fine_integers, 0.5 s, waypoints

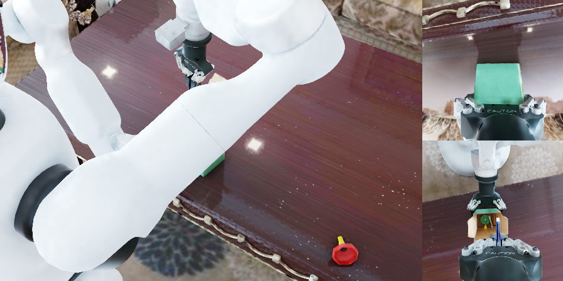R 484 -18 251, 4 10 -99, 20 97 11, 7. L 482 -39 54, 80 -15 -58, 18 98 0, 89. Camera -165 -493 1064, 52 34 -78, 54 -84 0
48403,-1833,25115,3129,30918,1613,735,48158,-3859,5392,2013,21765,-1084,8896

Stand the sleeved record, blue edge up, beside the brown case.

48355,-1674,19685,3106,30920,1596,0,48128,-3882,5395,2069,21757,-1087,4798
